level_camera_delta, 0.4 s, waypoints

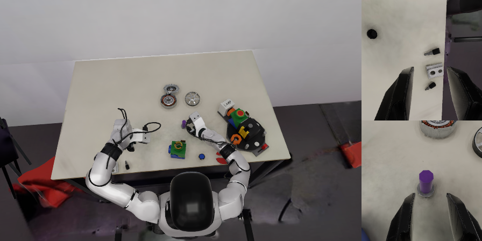R 49 974 529, -54 51 67, 78 1 62, 36. L -205 850 358, 1 100 0, 2 0 -100, 35. Camera 1049, 0 87 50, 100 0 0

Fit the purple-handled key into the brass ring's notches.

R493494501502498500499 L500498501501501500499
